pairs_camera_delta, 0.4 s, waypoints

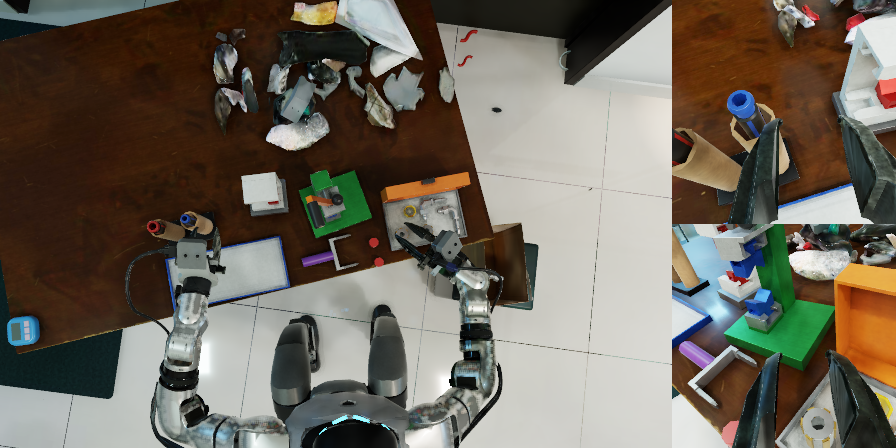R 141 16 1087, -78 -60 19, 63 -74 25, 26. L -253 17 1019, 2 -86 50, 100 6 6, 33. Camera 1189, 0 -10 -99

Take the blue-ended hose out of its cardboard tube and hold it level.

R: position x=+0 y=+0 z=+0 rotation rx=+0.1 ry=+0.1 rz=+0.0 grip=-1 | L: position x=-41 y=+19 z=-14 rotation rx=+0.3 ry=+4.3 rz=-7.2 grip=+1
